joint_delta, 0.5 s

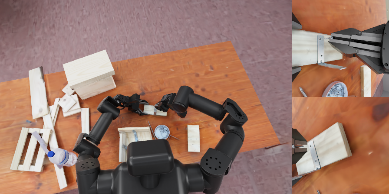R joints -64 -43 72 -107 105 -65 6, 440 -81 59, 24 40 -88, -84 54 2, 6. L joints -33 22 -42 -75 1 7 -72, 440 -9 18, -15 -81 -57, -98 19 -1, 64. Camera -10 0 1226, 41 -1 -91, -7 -100 -2

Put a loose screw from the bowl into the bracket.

R500497521493541523476494 L500500500500500500500459
